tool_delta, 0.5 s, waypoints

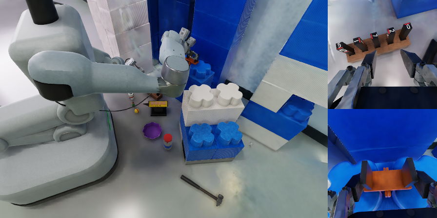R 192 627 933, 53 67 52, 70 0 -72, 73. L -150 864 932, 49 82 29, 52 0 -86, 43. Camera 1022, 0 79 62, 100 0 0

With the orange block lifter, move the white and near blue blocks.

R546520442505502481498 L500500500499501500499
